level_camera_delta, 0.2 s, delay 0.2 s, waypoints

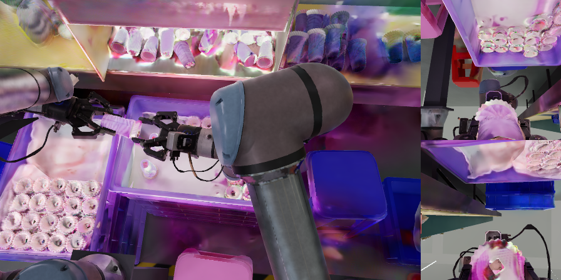R -224 676 343, -97 3 23, -23 0 -97, 56. L -289 669 358, 92 34 -21, 22 0 98, 42. Camera 751, -4 91 42, 100 4 0

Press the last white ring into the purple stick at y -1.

R488496503500500501460 L500500500500501500459
